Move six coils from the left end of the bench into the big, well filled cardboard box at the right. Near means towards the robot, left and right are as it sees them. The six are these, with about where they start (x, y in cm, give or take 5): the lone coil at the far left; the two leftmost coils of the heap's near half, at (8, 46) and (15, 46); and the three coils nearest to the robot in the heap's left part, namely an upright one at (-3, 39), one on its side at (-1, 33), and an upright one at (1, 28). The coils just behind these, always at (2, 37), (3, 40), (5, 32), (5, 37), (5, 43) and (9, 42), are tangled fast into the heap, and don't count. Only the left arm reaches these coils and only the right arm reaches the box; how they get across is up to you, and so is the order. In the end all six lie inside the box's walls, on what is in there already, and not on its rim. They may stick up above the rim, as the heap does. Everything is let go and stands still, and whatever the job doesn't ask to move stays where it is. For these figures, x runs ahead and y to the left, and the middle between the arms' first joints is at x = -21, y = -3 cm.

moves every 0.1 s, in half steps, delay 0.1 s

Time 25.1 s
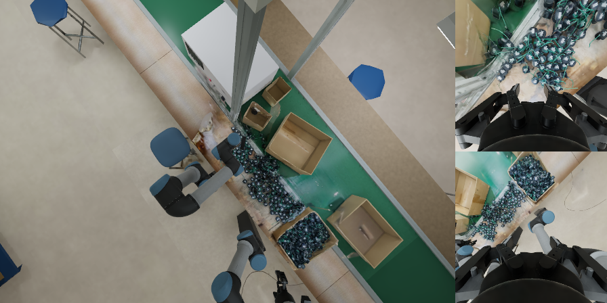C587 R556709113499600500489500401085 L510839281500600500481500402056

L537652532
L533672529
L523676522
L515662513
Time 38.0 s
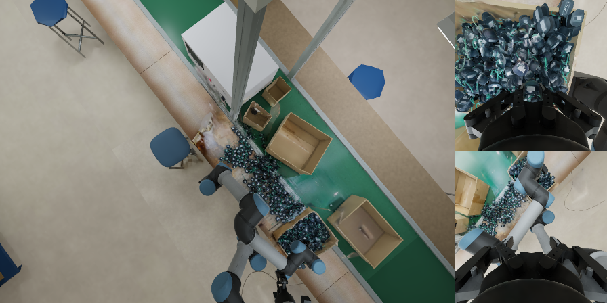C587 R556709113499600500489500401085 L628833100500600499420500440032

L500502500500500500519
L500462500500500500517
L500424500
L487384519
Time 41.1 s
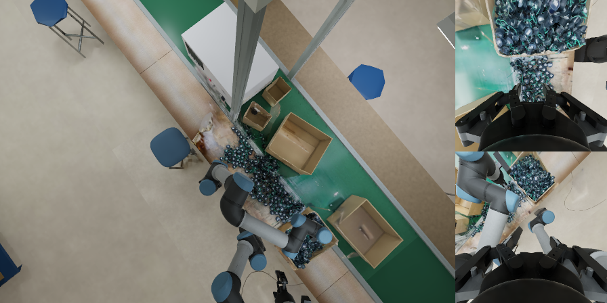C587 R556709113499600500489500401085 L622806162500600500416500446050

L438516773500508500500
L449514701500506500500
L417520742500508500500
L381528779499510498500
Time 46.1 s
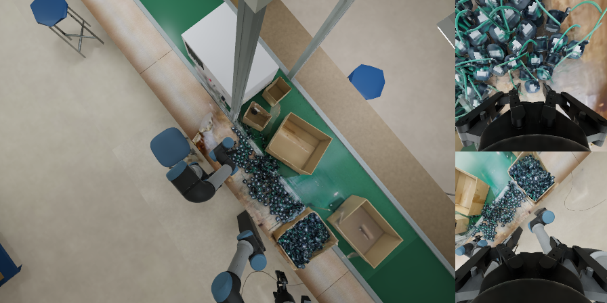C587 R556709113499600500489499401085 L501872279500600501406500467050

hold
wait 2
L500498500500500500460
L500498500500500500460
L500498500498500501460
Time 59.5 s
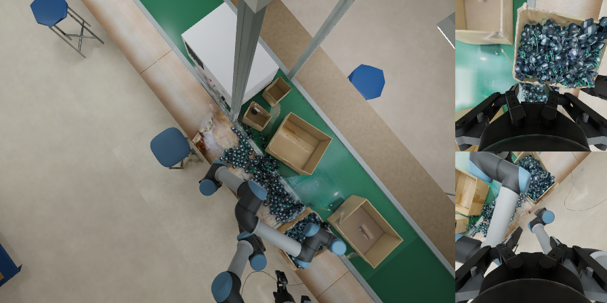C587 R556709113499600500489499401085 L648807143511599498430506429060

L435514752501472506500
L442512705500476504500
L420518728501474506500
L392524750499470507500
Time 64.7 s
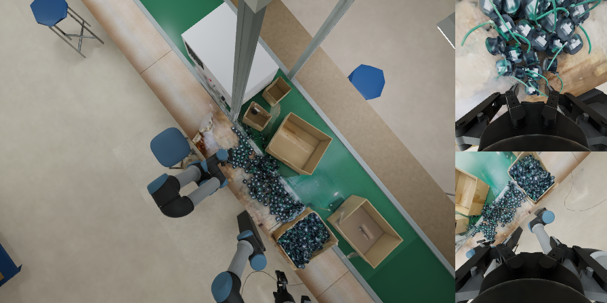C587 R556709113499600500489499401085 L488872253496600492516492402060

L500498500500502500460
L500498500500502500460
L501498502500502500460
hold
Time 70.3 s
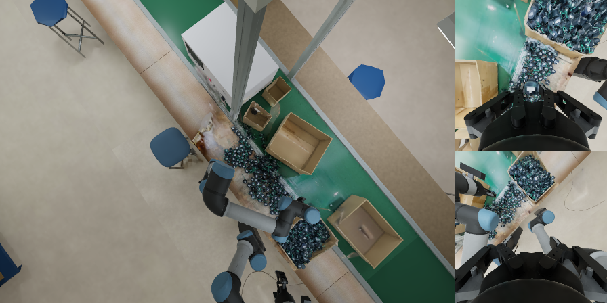C587 R556709113499600500489500401085 L615797173508600495447500415031

L687556309501530488490
L635546357500522491490
L645566328500526491490
L651586306501528488490
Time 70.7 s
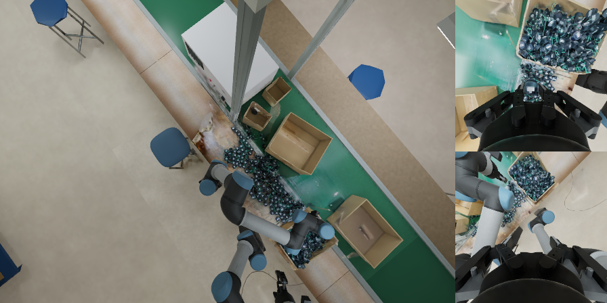C587 R556709113499600500489500401085 L635803153511599494438502421031

L620574339500524491490
L622592321501526488490
L613604314499526489490
L607616306501526488490
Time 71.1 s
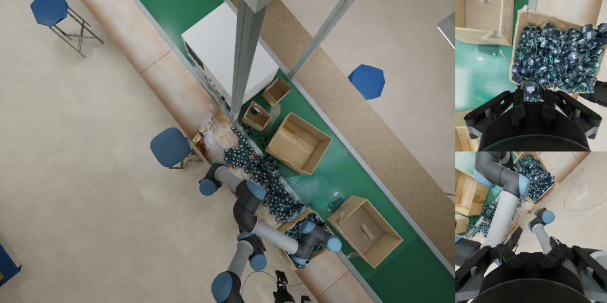C587 R556709113499600500489500401085 L651813132515599493430505429031

L595620309499526489490
L577614328500524491490
L559598359500520491490
L540574396499514494490
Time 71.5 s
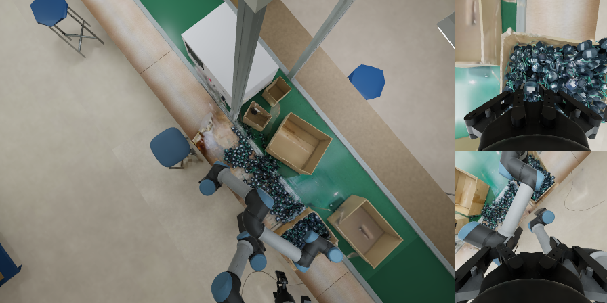C587 R556709113499600500489500401085 L662827110518598491424508436031

L525548434500510496490
L513528461
L508514479
L504508489
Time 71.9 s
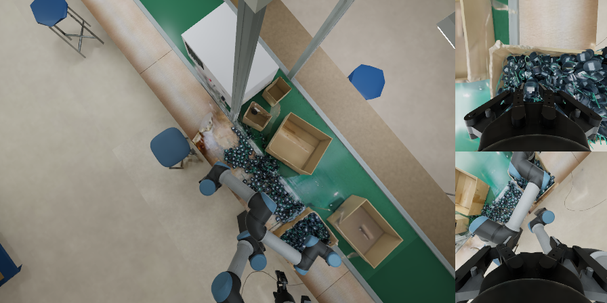C587 R556709113499600500489500401085 L665833102519598490421509439031

L502504495
L501502497
hold
hold
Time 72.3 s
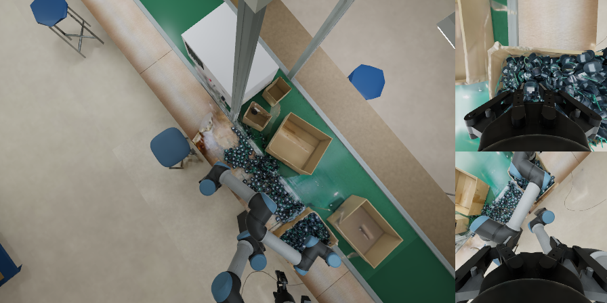C587 R556709113499600500489500401085 L665833101520598490421510440031

hold
L500502500
L500504500
L500506500
L500508500
L500510500
L498512501
L498512501
L498512501
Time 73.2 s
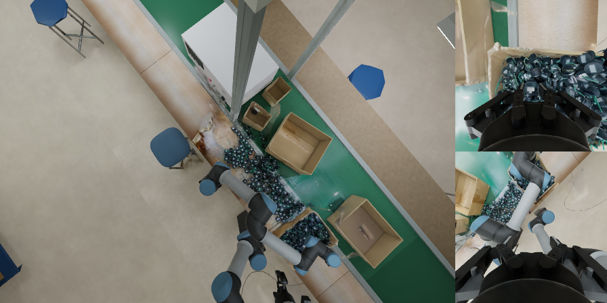C587 R556709113499600500489500401085 L666834101520597490421510440031

L498512501
L496514502
L497514503
L497514503
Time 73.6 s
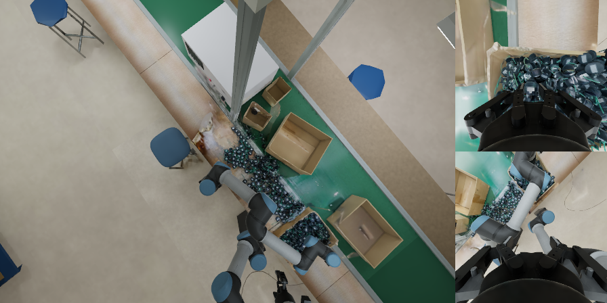C587 R556709113499600500489500401085 L666835101520597490421510440031

L497514503
L499512503
L499512503
L499512503
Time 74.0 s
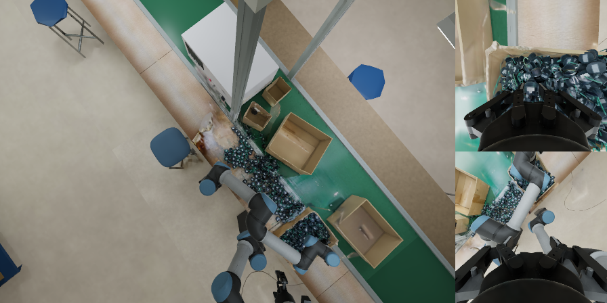C587 R556709113499600500489500401085 L665836101520597490421510440031

L499514503
L497514503
L497514503
L497514503
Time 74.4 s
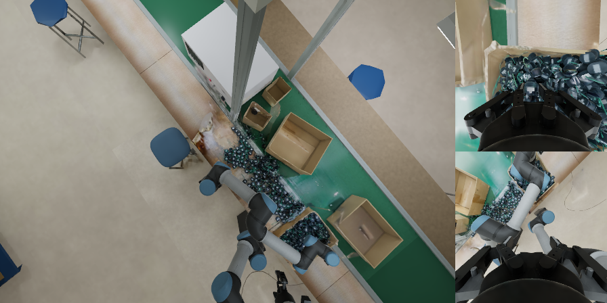C587 R556709113499600500489500401085 L666837101520597490421510440031

L497514503
L499514503
L499514503
L499514503
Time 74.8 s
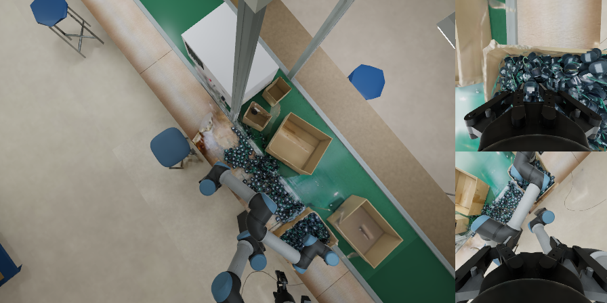C587 R556709113499600500489500401085 L666838101520597490421510440031

L497512503
L500500500
L500500500500500500490
hold
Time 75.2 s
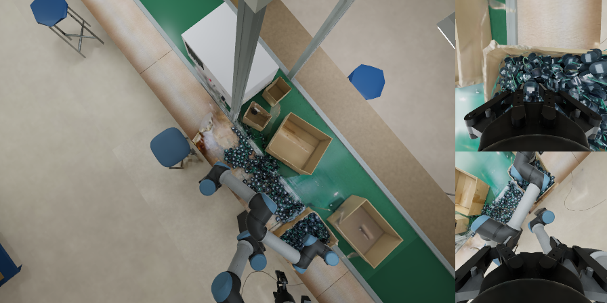C587 R556709113499600500489500401085 L666838101520597490421510440031

hold
hold
L498500501500500500519
L498500501500500500519
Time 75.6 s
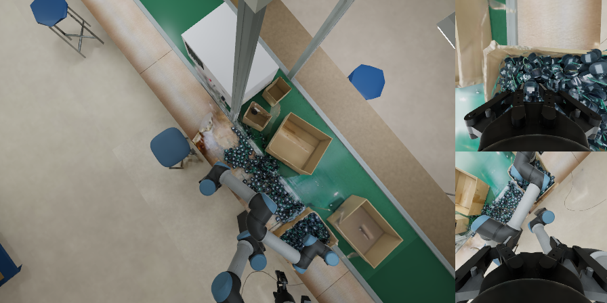C587 R556709113499600500489500401085 L666838101520597490421510440031

L498500501500500500519
L498498501500500500519
L498460501500500500517
L498422501
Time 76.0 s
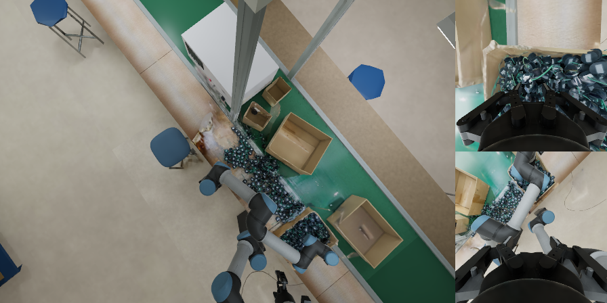C587 R556709113499600500489500401085 L666838101520597490421510440050

L482380517500488500500
L465348534500476500500
L438340557500464500500
L445372552499468498500
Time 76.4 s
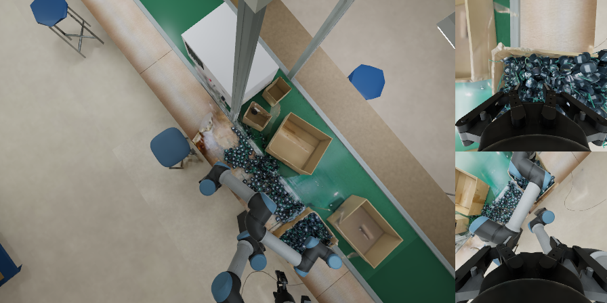C587 R556709113499600500489499401085 L663825103520597491424510435050

L428380564499464498500
L444416550499474498500
L458440537500482500500
L473462523500488500500
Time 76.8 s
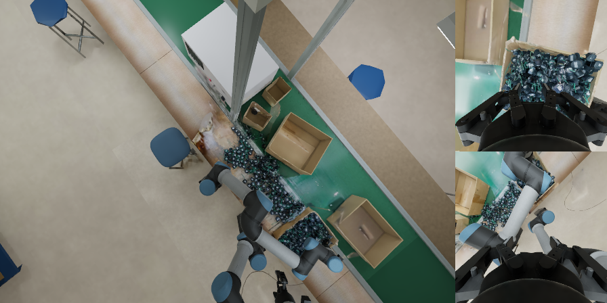C587 R556709113499600500489499401085 L656812110522597494434510426050

L486478513500494500500
L493486508
L495490504
L496492502
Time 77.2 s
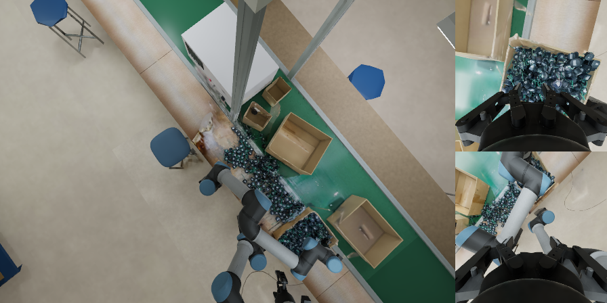C587 R556709113499600500489499401085 L655810111522597494436510424050

L498494501
hold
hold
hold
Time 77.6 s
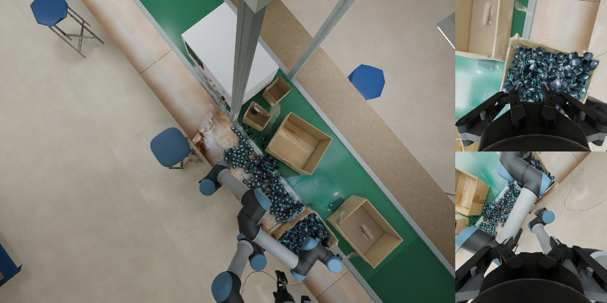C587 R556709113499600500489499401085 L654809111522597495436510424050

hold
L500502504
L497502521498494501500
L491500548497486503500
L485500582497476503500
L475500617496466506500
L462502652494456507500
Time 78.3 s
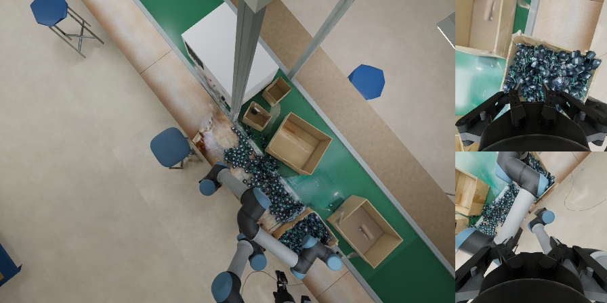C587 R556709113499600500489499401085 L653810117521598495440509420050

L445506683493448510500
L425510710493438510500
L403516734492432512500
L419514684493444510500
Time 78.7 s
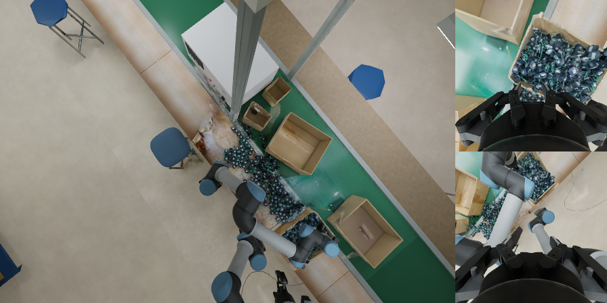C587 R556709113499600500489499401085 L646810140518598497459505409050

L398522696493440510500
L377530708493434510500
L344542732492424512500
L368538688495438509500
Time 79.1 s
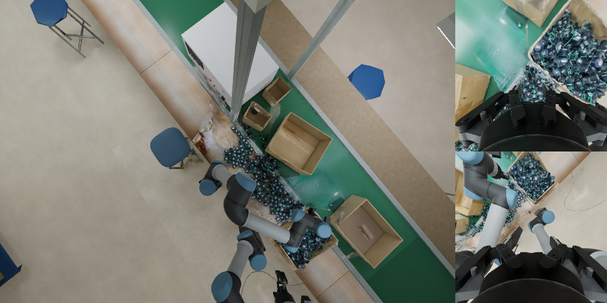C587 R556709113499600500489499401085 L633813164514599499484501401050

L344548697493432510500
L319560700494428511500
L351550659495442509500
L320562668493434510500
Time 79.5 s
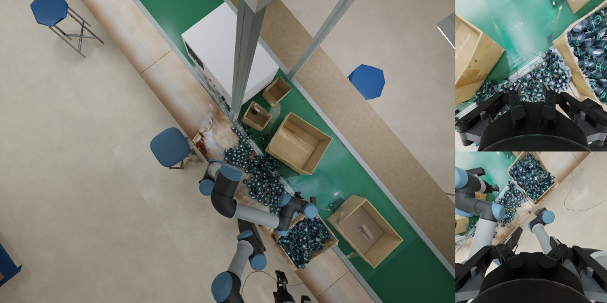C587 R556709113499600500489499401085 L613818188510599500513499401050

L295576671493428510500
L331564635495442509500
L303578641495434509500
L280590638496430511500
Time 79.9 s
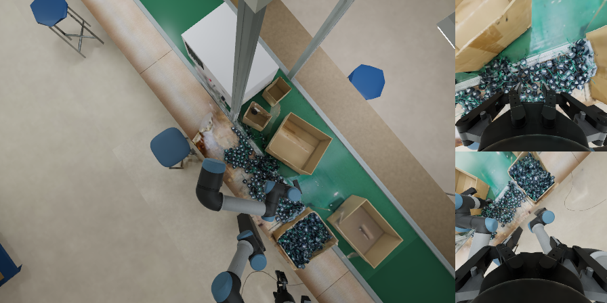C587 R556709113499600500489499401085 L592826206506600500538498408050

L321574608497444508500
L299588608497438508500
L282598600495434509500
L326580575497448508500
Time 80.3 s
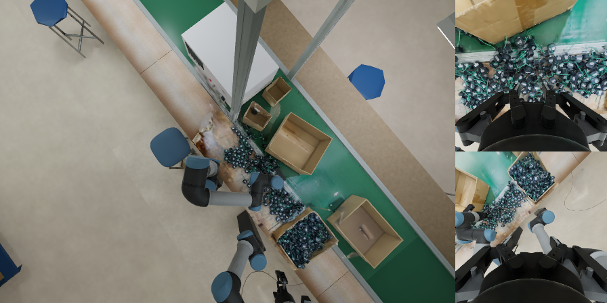C587 R556709113499600500489499401085 L568836220502600500561499421050

L309592572497442508500
L301598565497442508500
L290606561497438508500
L289610553497440508500
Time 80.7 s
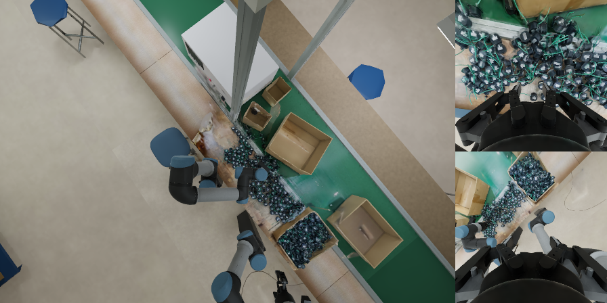C587 R556709113499600500489499401085 L544847229499600499578500437050

L303604542497444508500
L329594530497450508500
L362578521499460507500
L400558513498470505500
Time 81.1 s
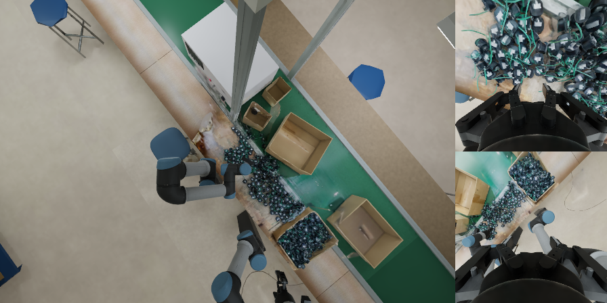C587 R556709113499600500489499401085 L522859234496600497590502457050

L435538508499480503500
L462522504499488503500
L481512502
L490506502
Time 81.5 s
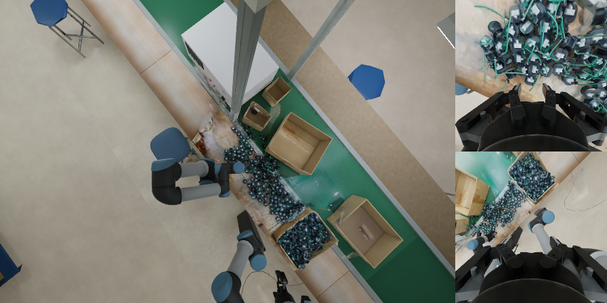C587 R556709113499600500489499401085 L514863235495600497593504464050

L494504501
L496502502
L498502501
hold
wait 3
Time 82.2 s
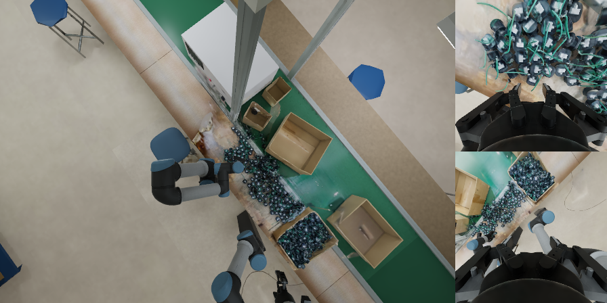C587 R556709113499600500489499401085 L514863235495600497593504465050

L502512499
L504538498
L503562497
L502568495
L500554496
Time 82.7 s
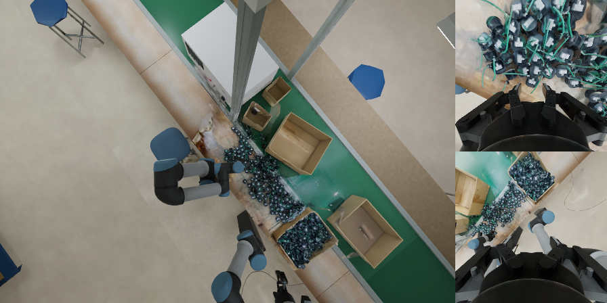C587 R556709113499600500489499401085 L514868235495600497594504465050

L499536498
L499520498
L499510498
hold
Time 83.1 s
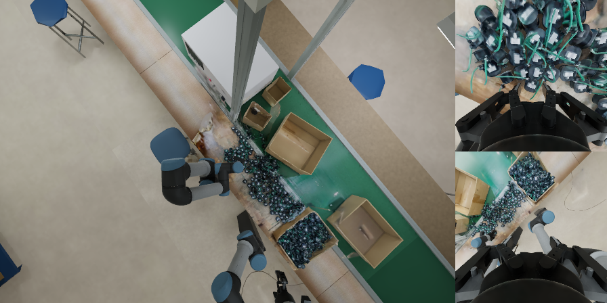C587 R556709113499600500489499401085 L514872235495600497594504465050

hold
hold
hold
hold
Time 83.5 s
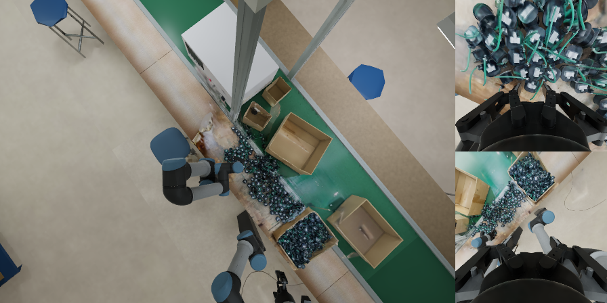C587 R556709113499600500489499401085 L514873235495600497593504465050

L500498500499500498460
L501498502499500498460
L501498502500500500460
L501496502
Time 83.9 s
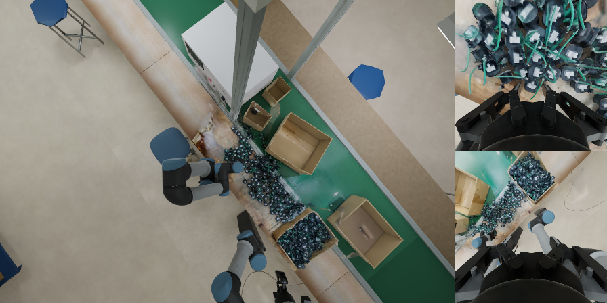C587 R556709113499600500489499401085 L514873235495600496593504464038

L501496502502500499462
L500496500502500499468
L502482499502500499468
L501470497500500500468
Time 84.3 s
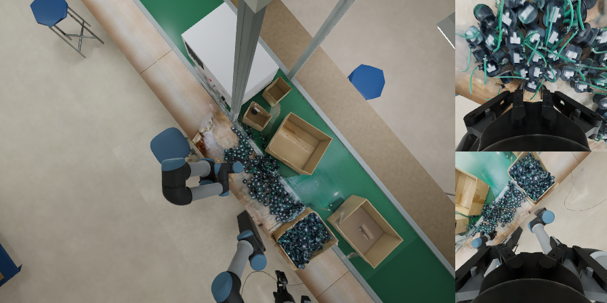C587 R556709113499600500489499401085 L514872235495600497593503464032

L502438495
L503410492
L520378477500512500490
L537354461500524500490
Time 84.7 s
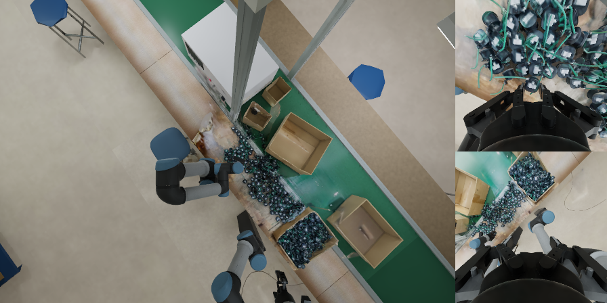C587 R556709113499600500489499401085 L514865234495600497593504464032

L562350439500536500490
L554382445500532500490
L568388432500536500490
L580396419500538500490
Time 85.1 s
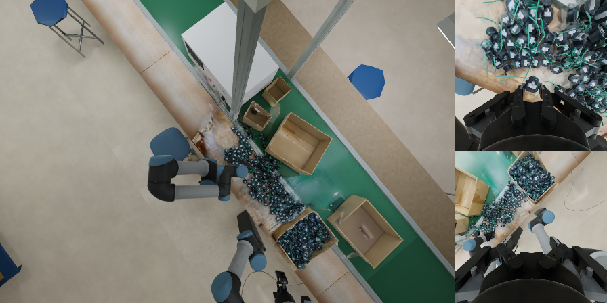C587 R556709113499600500489499401085 L520849228494600497588504452032

L595394406500544500490
L607390394500548500490
L586416414500538500490
L589416411500538500490
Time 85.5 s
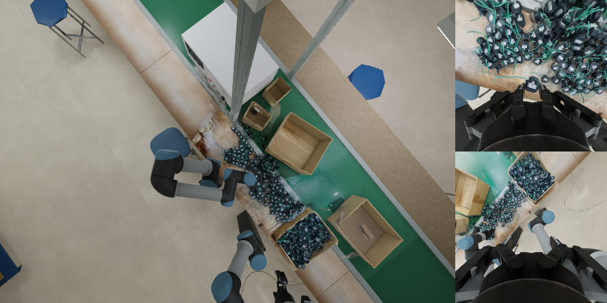C587 R556709113499600500489499401085 L532836217494600498578503438032

L594414407500540500490
L603406398500544500490
L583424418500534500490
L558446440500524500490
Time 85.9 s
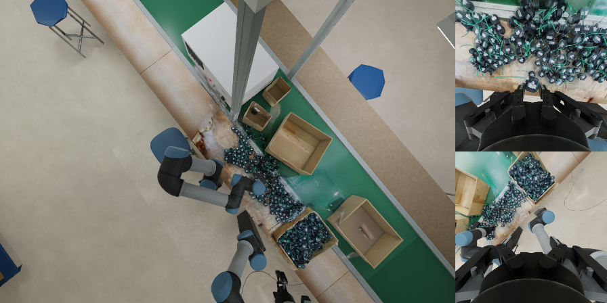C587 R556709113499600500489499401085 L543826206494600499567503426032

L534470464500514500490
L518484483500508500490
L509492491
L505496496
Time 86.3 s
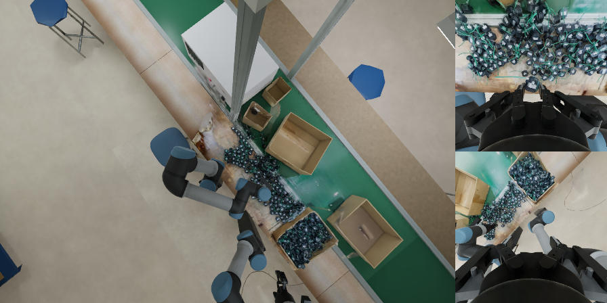C587 R556709113499600500489499401085 L547822202494600499563503422032

hold
hold
hold
hold
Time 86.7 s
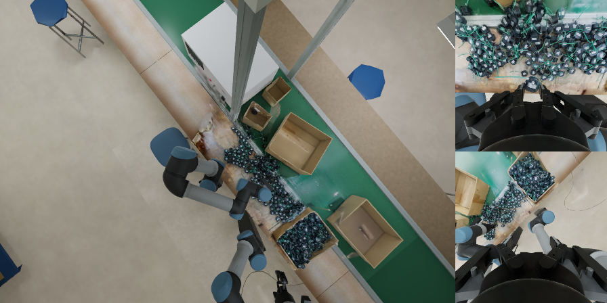C587 R556709113499600500489499401085 L547822202494600499562503421032

hold
L505498498
L523490487500508500490
L553476471499520498490
L589460450498534496490
L627446426498548495490
L664438401497560493490
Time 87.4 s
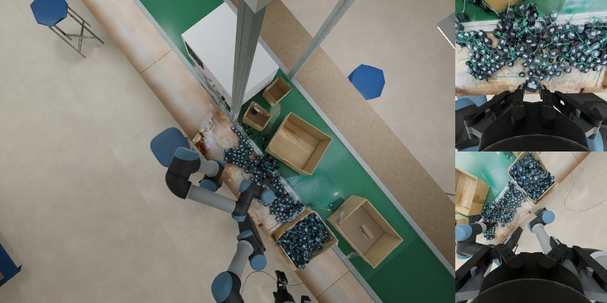C587 R556709113499600500489499401085 L554819198495600500554503416032

L696436375497572493490
L724442351496582491490
L680458378497566493490
L692470362498572492490
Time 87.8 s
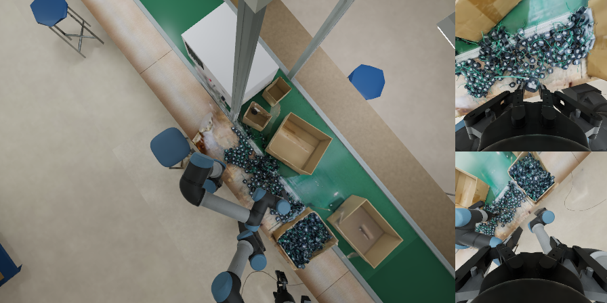C587 R556709113499600500489499401085 L577811183497600499527500404032

L704484345498578492490
L662492373499564494490
L682504350498572492490
L694520332498580492490
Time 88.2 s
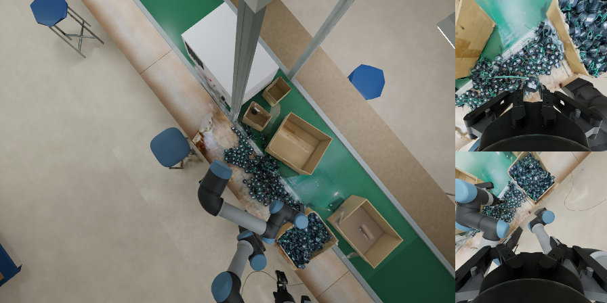C587 R556709113499600500489499401085 L599809167500600499498499400032

L655520363499564494490
L666536343498572492490
L669552330500576491490
L676572312500584491490
